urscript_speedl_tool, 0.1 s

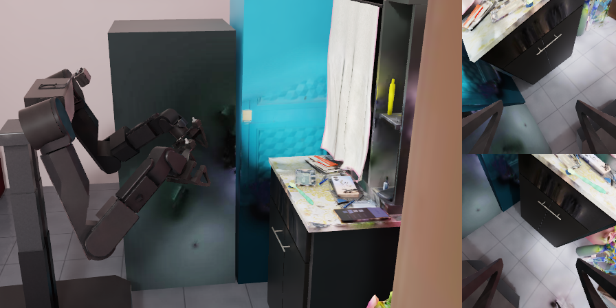R -113 694 1632, 56 69 45, 75 -19 -64, 99. L -119 691 1911, 67 73 -12, -44 26 -86, 99. Base. Camera 787, 0 34 94, 100 0 0

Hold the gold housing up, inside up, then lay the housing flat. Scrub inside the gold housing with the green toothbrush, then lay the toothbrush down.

speedl(in_tool([0.000, 0.000, 0.000, 0.00, 0.00, 0.00]), a=5) # right
rq_move(3) # right
speedl(in_tool([0.000, 0.000, 0.000, 0.00, 0.00, 0.00]), a=5) # left
rq_move(2) # left
set_base([0.048, -0.014, 0.00])
